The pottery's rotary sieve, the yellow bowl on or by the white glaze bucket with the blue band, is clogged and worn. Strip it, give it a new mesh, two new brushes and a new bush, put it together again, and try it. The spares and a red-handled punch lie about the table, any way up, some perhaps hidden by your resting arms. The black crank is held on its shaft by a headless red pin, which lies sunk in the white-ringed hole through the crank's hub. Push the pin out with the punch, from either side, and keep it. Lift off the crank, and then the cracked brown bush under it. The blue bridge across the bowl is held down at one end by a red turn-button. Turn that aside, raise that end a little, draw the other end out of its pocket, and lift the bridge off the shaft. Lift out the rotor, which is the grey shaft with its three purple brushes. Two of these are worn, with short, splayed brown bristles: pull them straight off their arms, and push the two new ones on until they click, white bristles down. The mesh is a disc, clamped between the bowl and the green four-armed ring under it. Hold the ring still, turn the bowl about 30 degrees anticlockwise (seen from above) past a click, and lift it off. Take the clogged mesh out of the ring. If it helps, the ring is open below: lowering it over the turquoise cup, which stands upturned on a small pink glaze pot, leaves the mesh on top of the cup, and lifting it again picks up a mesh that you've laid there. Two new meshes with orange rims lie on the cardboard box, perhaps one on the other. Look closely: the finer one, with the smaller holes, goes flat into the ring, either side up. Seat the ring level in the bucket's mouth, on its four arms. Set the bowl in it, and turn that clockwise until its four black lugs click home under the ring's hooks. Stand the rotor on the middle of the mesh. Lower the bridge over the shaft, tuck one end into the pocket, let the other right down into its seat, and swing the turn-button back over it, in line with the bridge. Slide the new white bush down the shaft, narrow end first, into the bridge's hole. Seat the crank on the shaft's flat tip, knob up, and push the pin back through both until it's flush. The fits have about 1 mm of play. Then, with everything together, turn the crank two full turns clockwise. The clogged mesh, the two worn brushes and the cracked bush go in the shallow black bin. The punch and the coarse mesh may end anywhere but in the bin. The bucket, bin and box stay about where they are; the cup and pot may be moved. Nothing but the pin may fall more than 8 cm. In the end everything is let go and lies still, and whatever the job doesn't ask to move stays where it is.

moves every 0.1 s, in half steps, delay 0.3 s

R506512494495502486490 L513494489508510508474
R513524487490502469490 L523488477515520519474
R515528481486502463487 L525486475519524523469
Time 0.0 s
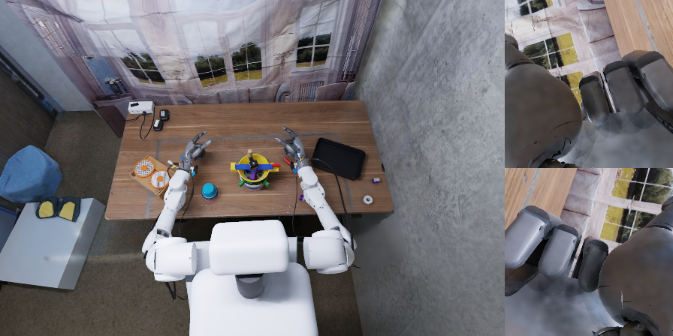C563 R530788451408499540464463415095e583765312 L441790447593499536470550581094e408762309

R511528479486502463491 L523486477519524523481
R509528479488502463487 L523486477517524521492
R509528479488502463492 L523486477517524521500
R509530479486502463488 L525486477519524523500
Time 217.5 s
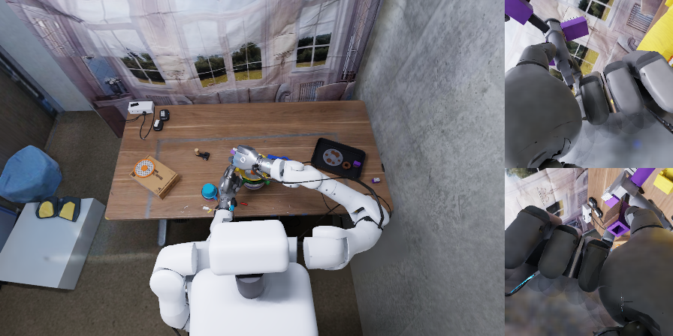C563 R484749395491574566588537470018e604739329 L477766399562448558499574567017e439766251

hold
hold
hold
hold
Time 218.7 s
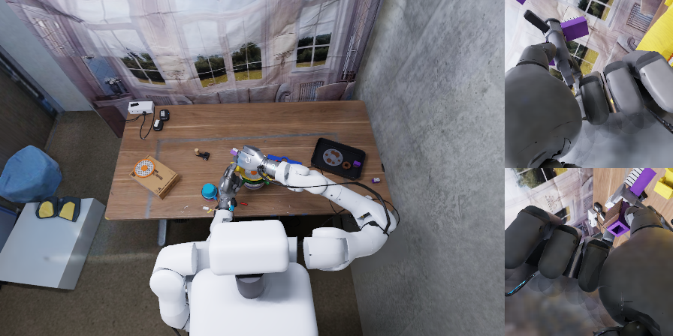C563 R491749396494573568584541464018e609737322 L477767399562448558499574567017e439766251

R567536520498524508490
R544528509498516504490
R544530509498514504490
R553528515500520508490
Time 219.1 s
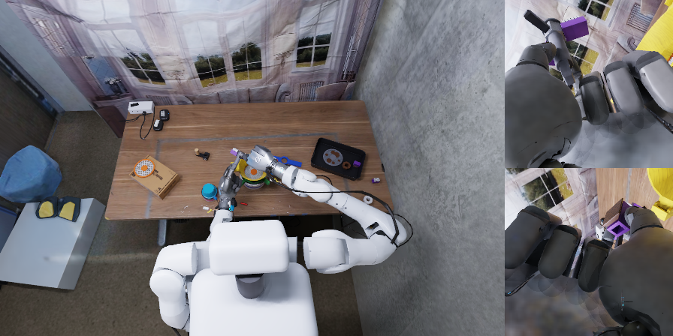C563 R500753399499573568576544453018e614735312 L477767399562448558499574567017e439766251

R569538520498524508490e502514440
R543532511496516504490e496518458
R545530513496516506490
R557528519500520508490
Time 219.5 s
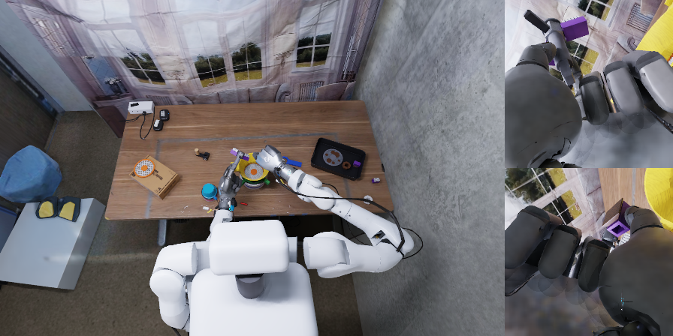C563 R510757402504573568568548444018e617733303 L477767399562448558499574567017e439766251

R571538522498524508490
R545530511498516506490
R545528513498516506490
R555530517500520508490
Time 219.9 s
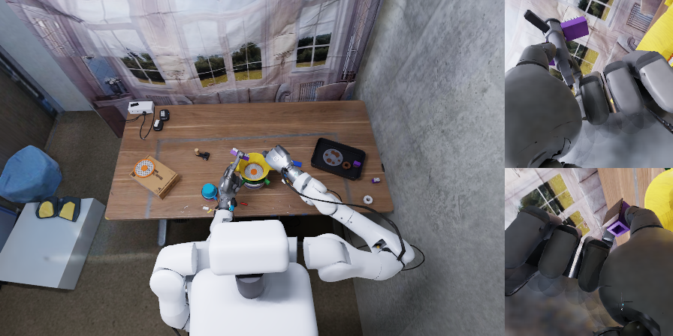C563 R520762406509574567558551436018e616736296 L477767399562448558499574567017e439766251

R571536522498526508490
R543528511498516504490
R543526513498516504490
R555530517500520508490
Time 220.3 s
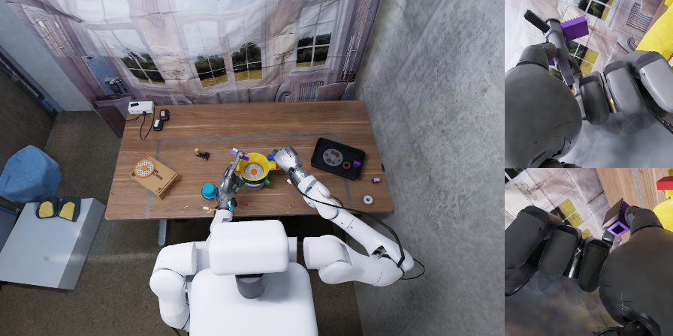C563 R530767409514575565547553429018e615738290 L477767399562448558499574567017e439766251

R569540522497524510490
R543530511498516506490
R543528513498516504490
R553530517498520506490
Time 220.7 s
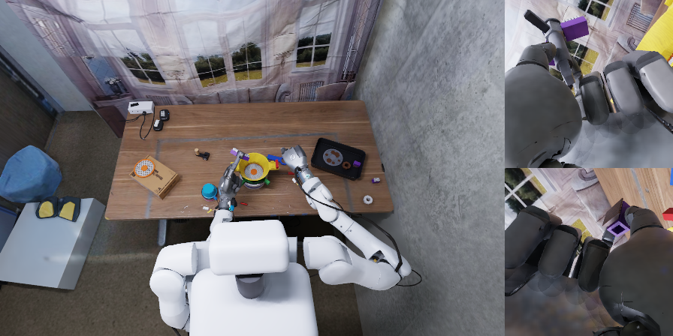C563 R540771413518576563534555424018e613741286 L477767399562448558499574567017e439766251

R567538522498524508490
R543524515500514506490
R541522514500514506490
R555526517500520508490
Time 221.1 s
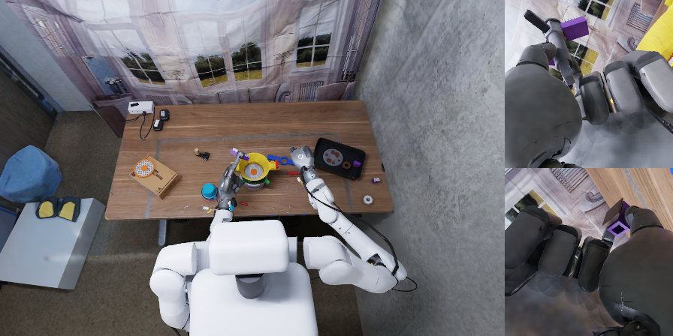C563 R550776416523577559522555419018e611744283 L477767399562448558499574567017e439766251

R567534522500526508490
R541522514500516506490
R539524514498514506490
R555526519500520508490
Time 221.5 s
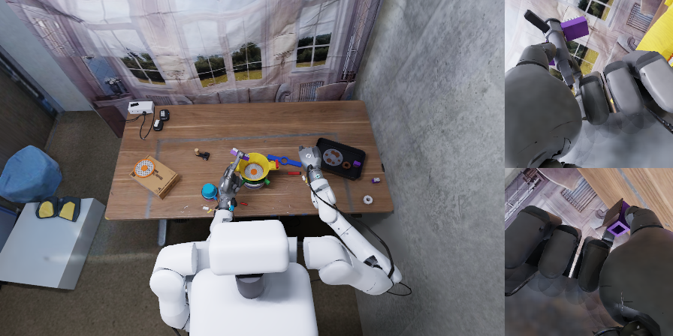C563 R561781419526578556508556418018e608748282 L477767399562448558499574567017e439766251

R567532524500524508490
R539522514500514506490
R541522516500516506490
R553526521500520508490
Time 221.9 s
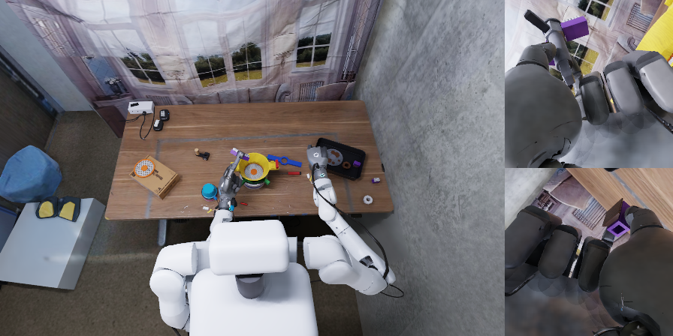C563 R571786423530580552495556417018e604752282 L477767399562448558499574567017e439766251

R567532524500524508490
R541520514500516504490
R541522516500516506490
R551528521500518508490
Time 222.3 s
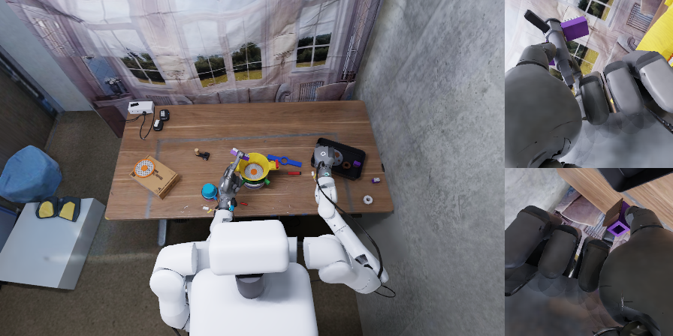C563 R581790426532582548482555418018e600756283 L477767399562448558499574567017e439766251

R565532524500524508490
R541518516500516504490
R539520516500514506490
R551526519500520508490
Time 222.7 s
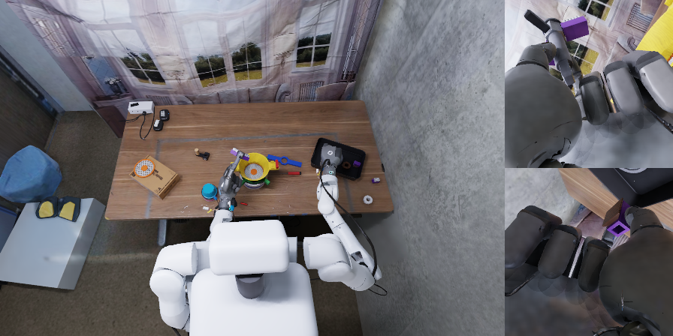C563 R591795429534583544469554422018e597759287 L477767399562448558499574567017e439766251

R567532522499524510490
R541518518500514506490
R543518519500516504490
R555522521500520506490
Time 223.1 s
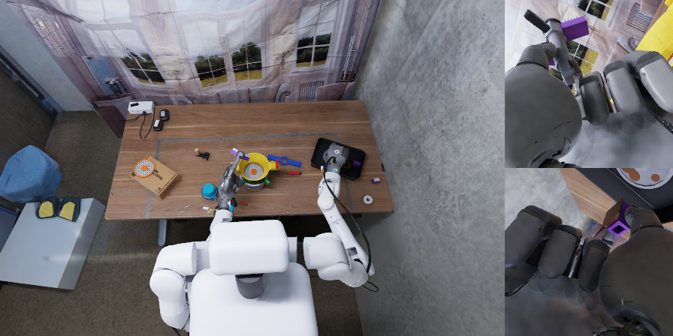C563 R600800433535585539457552426018e593762291 L477767399562448558499574567017e439766251

R565530524500524508490
R541518518500516506490
R541518518500516506490
R553524521500520508490
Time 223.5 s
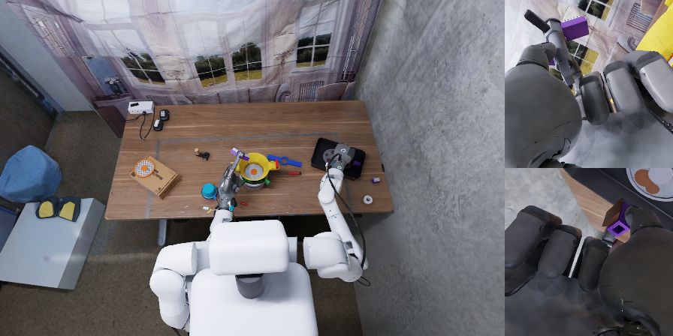C563 R611804436536587534445549432018e589764297 L477767399562448558499574567017e439766251

R567530524499524510490
R543514519502516506490
R533520516502512504490
R531532514500512504490
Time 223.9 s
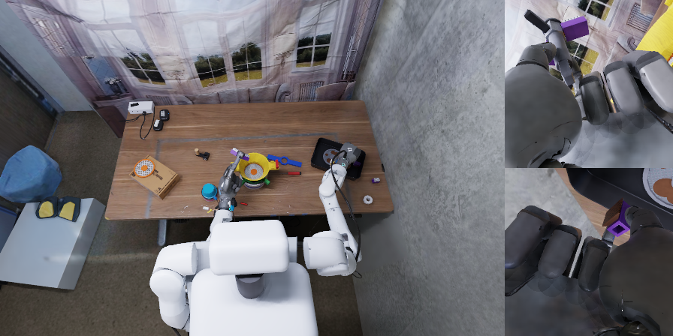C563 R620809440535589529435546440018e585765305 L477767399562448558499574567017e439766251

R533538510498512504490
R523524511500510504490
R512522507
R504522504
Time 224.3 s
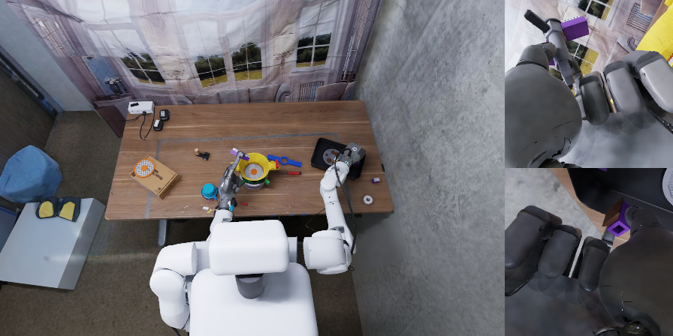C563 R628814442535590526428544446018e582765312 L477767399562448558499574567017e439766251

R500524500
R498522500
R498518502
R498518502
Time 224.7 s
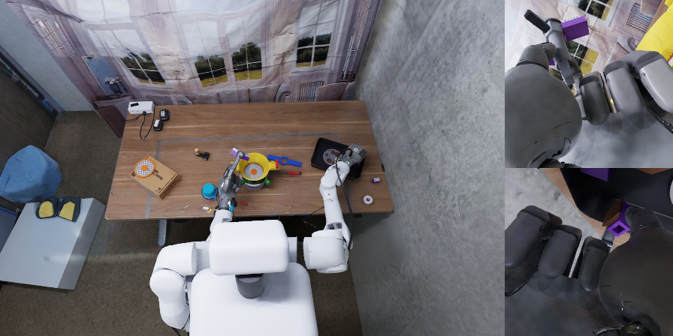C563 R630818443535590525425543449018e580765316 L477767399562448558499574567017e439766251

R498518502
R498516502
R498510502500500500520
R498504502500500500520
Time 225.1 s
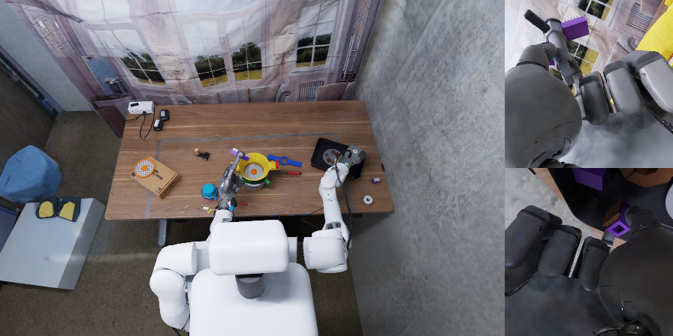C563 R631821443535590525425543449018e578765317 L477767399562448558499574567017e439766251

R498502502500500500517
hold
hold
hold
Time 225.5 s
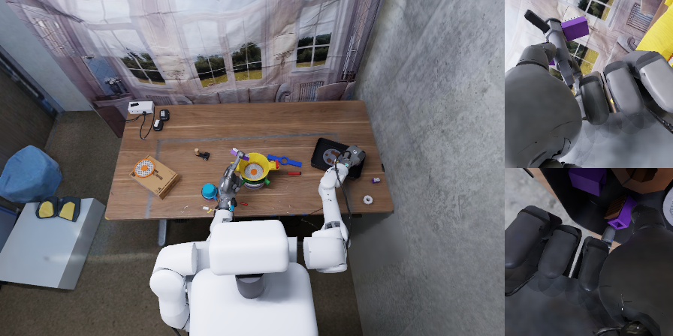C563 R631823443535590525425543449031e578765317 L477767399562448558499574567017e439766251

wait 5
R492470496
R488440491
R503430480492488494500
R516444467483478489500
R529462456479474485506
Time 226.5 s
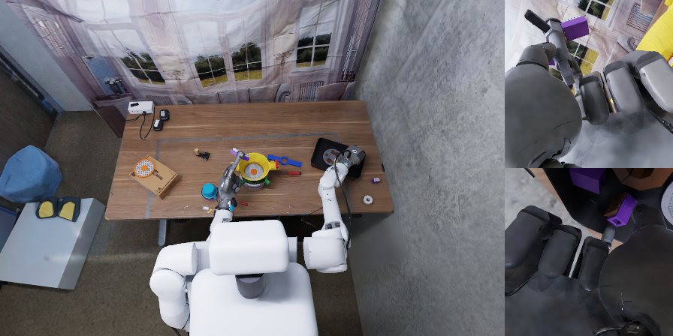C563 R630820443535591524425542449032e580764316 L477767399562448558499574567017e439766251

R529472456479472485506
R533484454477472485500
R535486456477472485500
R535490456477472485500
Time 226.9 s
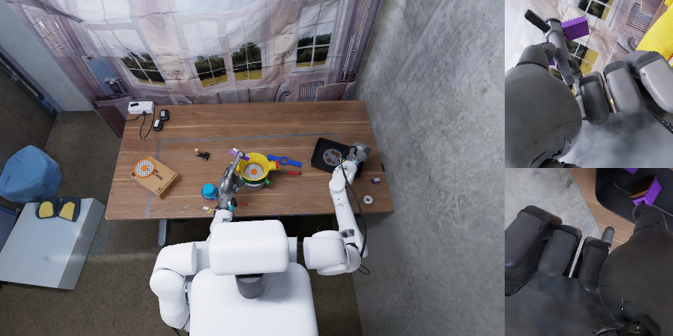C563 R633809438538590520437541434036e592760306 L477767399562448558499574567017e439766251

R535492456479474485500
R535498454477474485500
R535500456477472485500
R535504456477472485500
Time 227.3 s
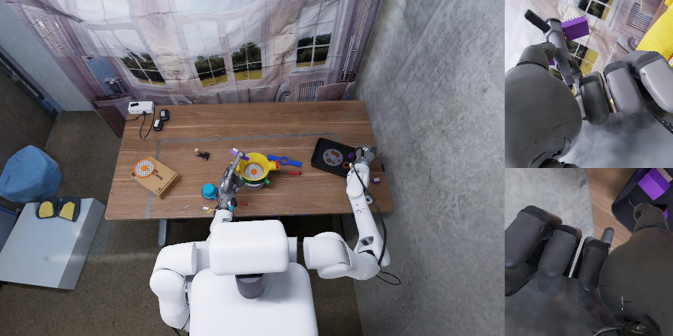C563 R639806430544589514456535418037e605751298 L477767399562448558499574567017e439766251

R539512454477474485500
R539524454477474485500
R539530454477474485500
R537540456479478485500
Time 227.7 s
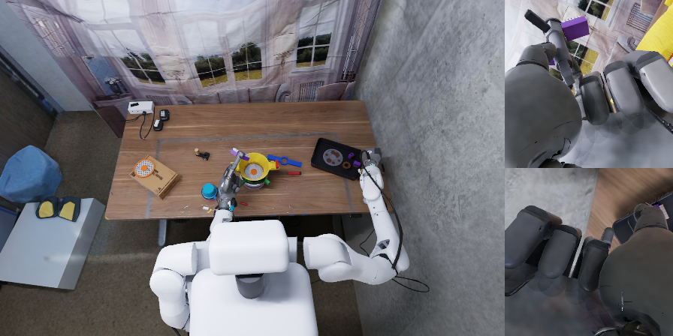C563 R644806423551585510477525406037e614740293 L477767399562448558499574567017e439766251

R530540462481480487500
R522538469483484491500
R520530475486488493500
R515524483490490493500
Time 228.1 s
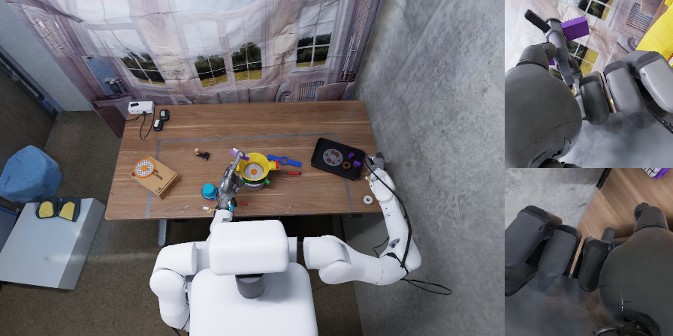C563 R651812415558581508496513401037e618732292 L477767399562448558499574567017e439766251

R513518487492492494500
R509514490494492496500
R507512490494494498500e496510500
R508510492494494498500e496512500
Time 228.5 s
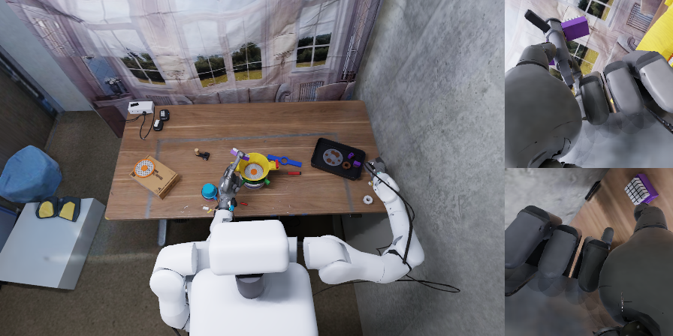C563 R654817411561579507505505400037e619729294 L477767399562448558499574567017e439766251

R508508494496496498500
R508506496498496496500
R502508494
R502504496
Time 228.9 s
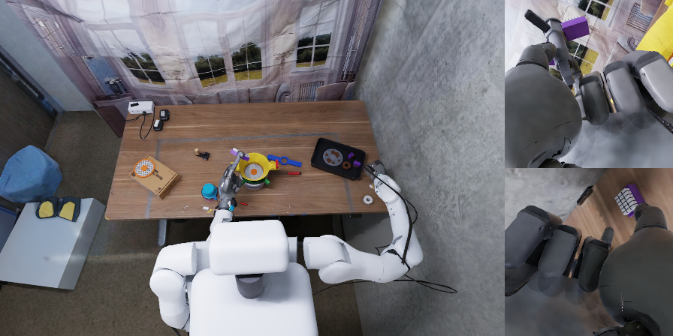C563 R655820409563578506510500400037e619730295 L477767399562448558499574567017e439766251

hold
hold
hold
hold
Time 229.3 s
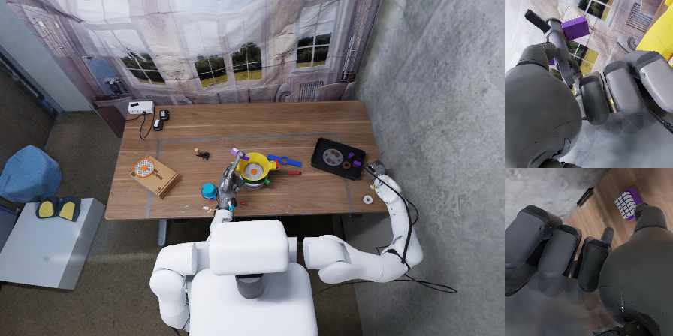C563 R656821408563577507511500401037e619730295 L477767399562448558499574567017e439766251

R510518499
R520536499500502500500
R520542497
R514538501
R506520504502500500461
R502506502502500500461
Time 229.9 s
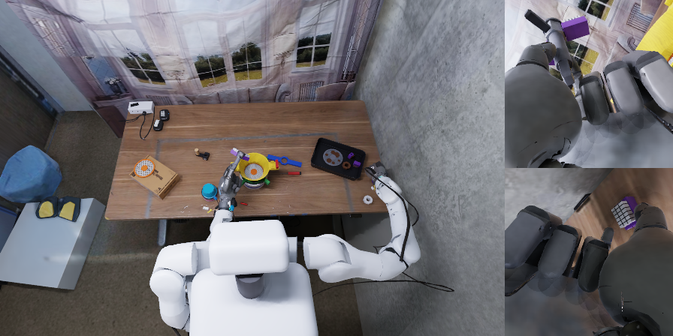C563 R659825408564577506511499401037e618732297 L477767399562448558499574567017e439766251

R498502500500500500486
R500502498500502500486
R500502498500502500486
R498492500
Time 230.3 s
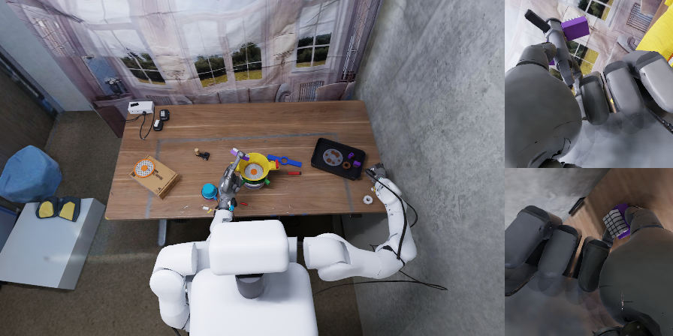C563 R660828408564577507511500401018e617734298 L477767399562448558499574567017e439766251

R498482500
R500464500
R500450502
R500466502
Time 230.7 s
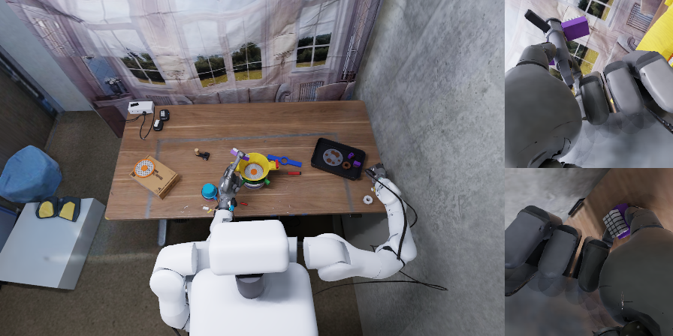C563 R660828408564577506510500400018e617733298 L477767399562448558499574567017e439766251

R500486502
hold
hold
hold
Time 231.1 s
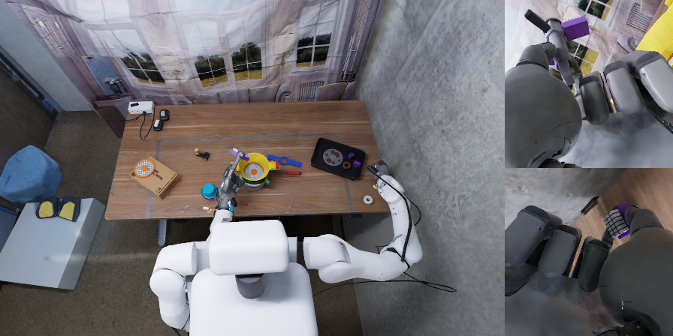C563 R660821408564577507510500400018e619730296 L477767399562448558499574567017e439766251

R472486496498494504490
R444474495497488510490
R434466496497486510490
R460478496498492506490
R458478494498492506490e499502482
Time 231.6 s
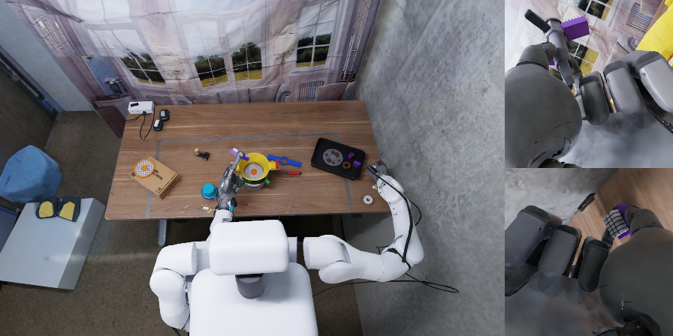C563 R656820408562578507512499401018e619729295 L477767399562448558499574567017e439766251

R446474493498490508490e499504478
R432466496499486512490
R458474500500492508490
R460476496498492506490
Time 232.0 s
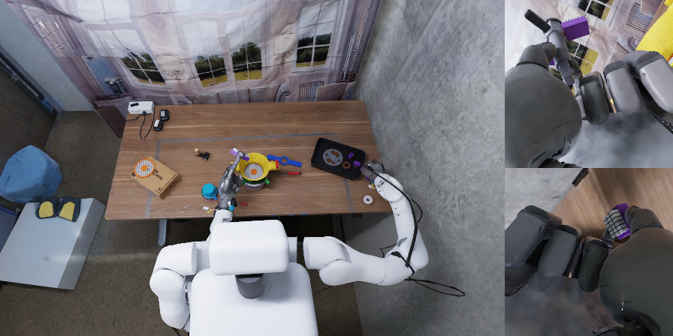C563 R646815406557582509519498402018e620726292 L477767399562448558499574567017e439766251

R446472495498490508490
R432466496499486510490e499504488
R458476498500492506490e496508492
R458478498500492508490
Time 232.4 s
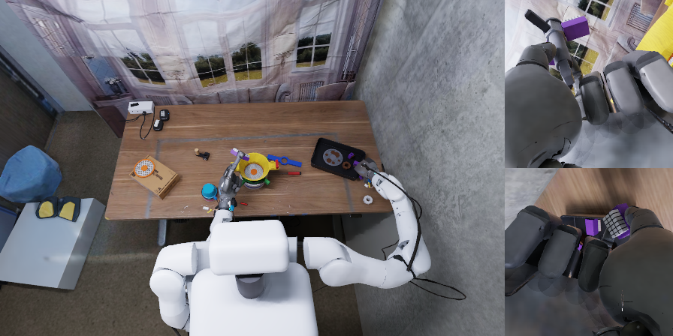C563 R636810405551585512526498404018e621725289 L477767399562448558499574567017e439766251

R446468501499490510490
R434464498497486512490
R460478498498492506490
R460476498500492506490
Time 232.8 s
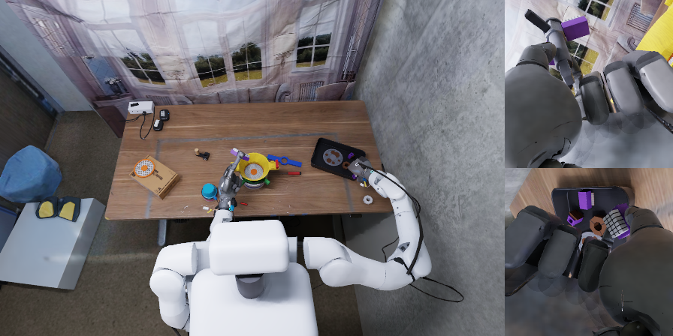C563 R625806404544588514533499406018e621725287 L477767399562448558499574567017e439766251

R444472495498490508490
R432466494497486510490
R460478498500490506490e498508502
R460480498500492506490e496512502
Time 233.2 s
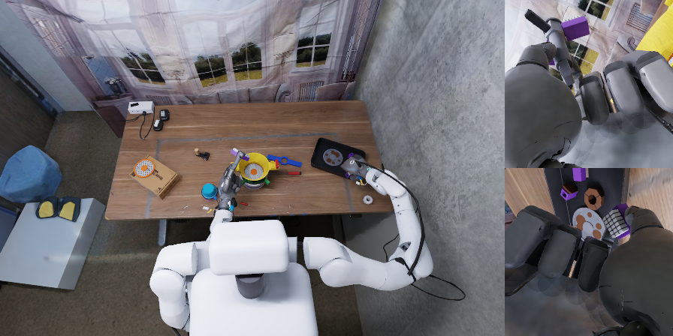C563 R615801403538591515540499408018e621724287 L477767399562448558499574567017e439766251

R446472499497490510490
R428462498499486512490
R460476500500492506490
R458478500500492506490
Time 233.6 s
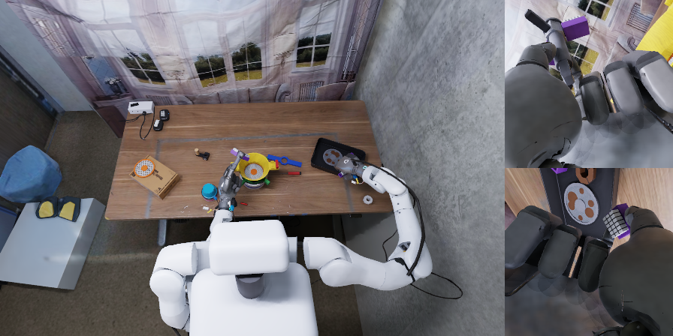C563 R605796402531594516546500411018e621724288 L477767399562448558499574567017e439766251

R446472497498488508490
R432466496497486510490
R458478500500492506490e495512510
R458480498500492506490e495516510
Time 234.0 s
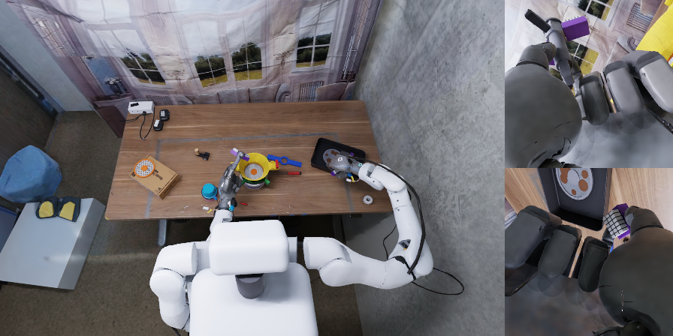C563 R594791401524596517552502415018e621723289 L477767399562448558499574567017e439766251

R442472497497488510490
R430464498499486510490
R460478500500492504490e497506514
R458480498498492506490e497510516
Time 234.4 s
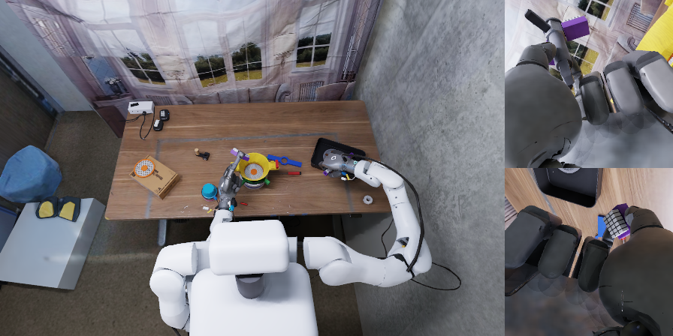C563 R584786400517597516558504419018e621724291 L477767399562448558499574567017e439766251

R442472499497488510490
R432464498499486512490
R456478499500492506490
R456480497500492506490e495514518
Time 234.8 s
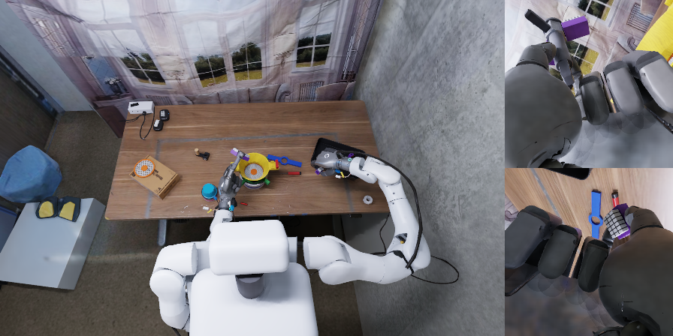C563 R573781399510598515563505423018e621723294 L477767399562448558499574567017e439766251

R444474497497488510490e493516524
R430464498499486512490
R458476502500492506490
R458478500500492506490
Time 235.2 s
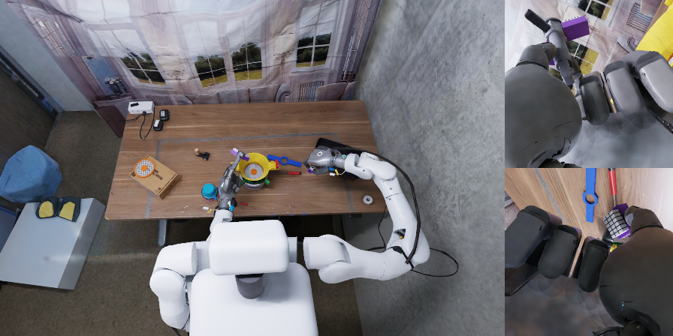C563 R563777397503599514568508427018e621723298 L477767399562448558499574567017e439766251

R444474497498490508490e492516528
R432466496497486510490e488524535
R452476499500490508490
R454474501502492508490
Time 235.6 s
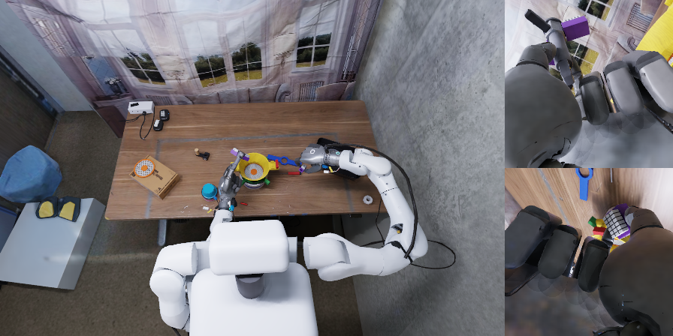C563 R553772397497599513572511432018e621723303 L477767399562448558499574567017e439766251

R442472497499490510490
R430466496497486512490e484520539
R456478499500490506490e484526529
R454476501500490508490
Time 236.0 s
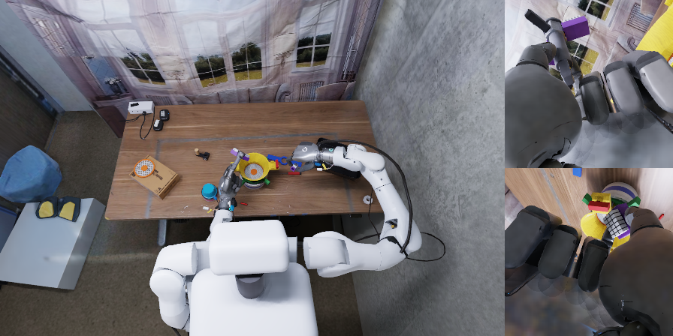C563 R542767395489599511576515437018e619726308 L477767399562448558499574567017e439766251

R442470499499490510490
R432466496497488512490
R454476497500492506490
R454476499500492506490
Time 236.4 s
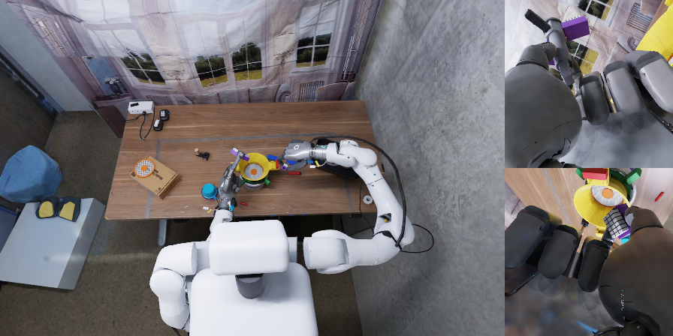C563 R532762394483598508580519443018e616729314 L477767399562448558499574567017e439766251

R442472499497488510490
R430466496497486512490
R456478499500492506490
R456476499500492508490
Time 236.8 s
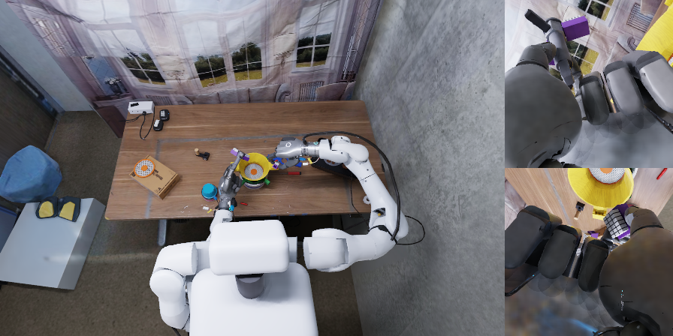C563 R521757393477597505582523448018e614731320 L477767399562448558499574567017e439766251

R442472497497490510490
R430466496497488512490
R456476499500492506490
R458476500500492506490
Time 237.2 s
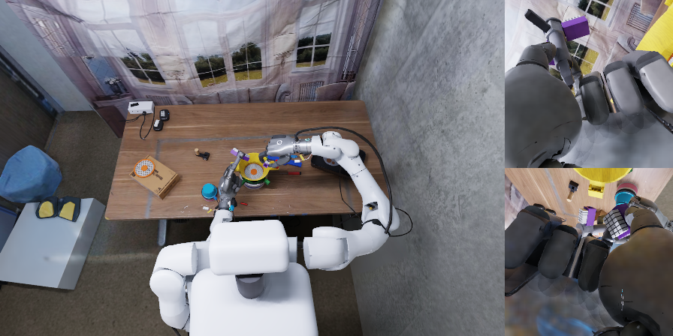C563 R511752392470595502584527454018e609733326 L477767399562448558499574567017e439766251

R446472499497490510490
R434468496497488512490
R456478499498492508490
R462488506498492506490
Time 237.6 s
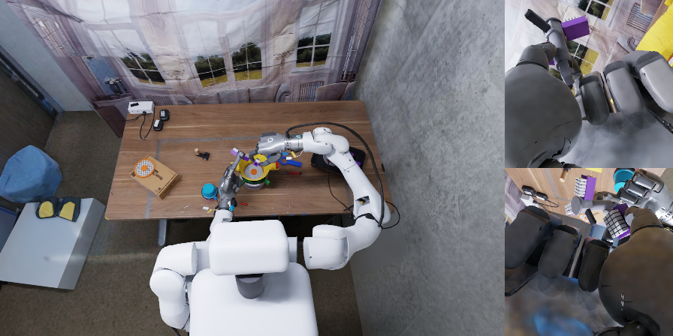C563 R500747391465594498586531459018e604736333 L477767399562448558499574567017e439766251

R463494512498494506490
R463496510500494504490
R469496508500494504490
R482496507
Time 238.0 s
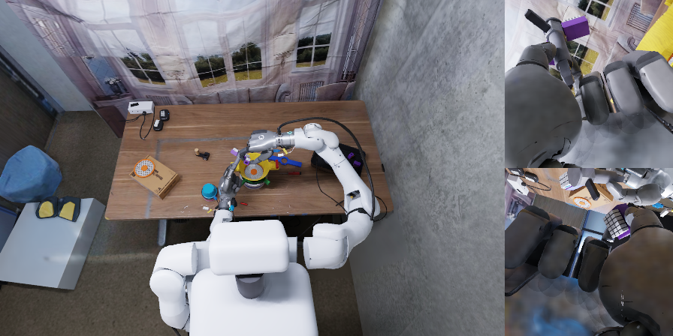C563 R491744391460591494586536464018e597738339 L477767399562448558499574567017e439766251

R493504510
R499508512
R497510514
R497510514
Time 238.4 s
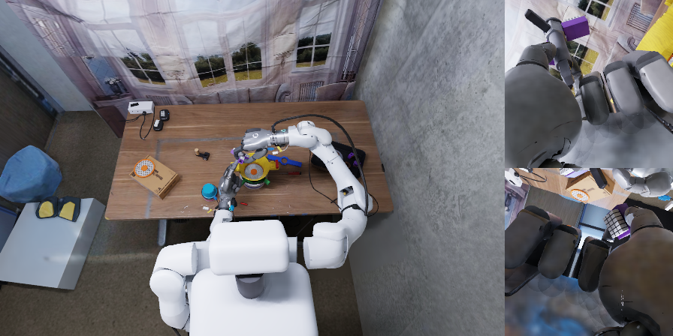C563 R486744392458590492586538467018e592739343 L477767399562448558499574567017e439766251

R497510512
R497510512
R498504508
R498500506
